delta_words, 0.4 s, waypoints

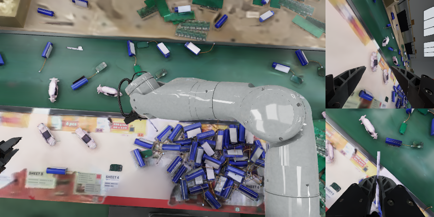R -61 937 301, -11 98 15, 80 0 60, 5. L -463 931 191, 39 59 71, 51 -78 37, 63. Camera 1037, 0 95 32, 100 0 0

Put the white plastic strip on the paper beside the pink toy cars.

R left 89 down 45 near 51 cw 1 tipleft 1 close 5 L right 0 tipaway 0 open 1
